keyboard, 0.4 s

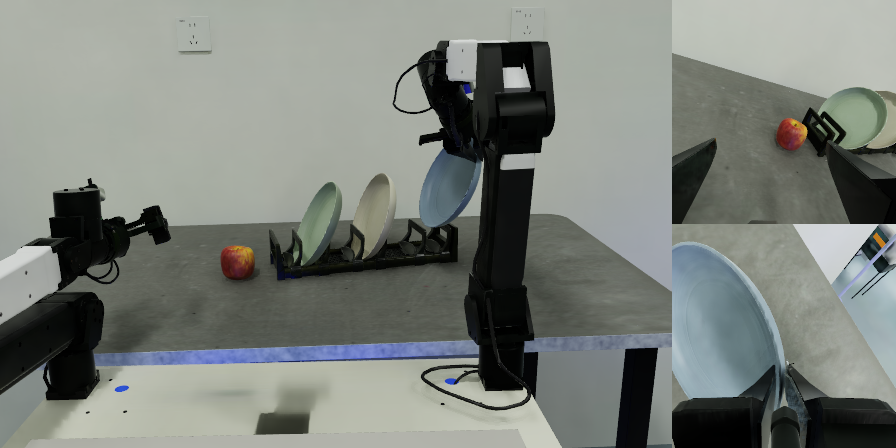R 258 211 1198, 44 71 55, 88 -23 -41, 6. L -340 301 1068, 20 12 97, 93 -33 -15, 88. Camera 467, -1 27 96, 100 3 0

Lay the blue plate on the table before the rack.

R> a14 f9 s44 k1 j5 x6
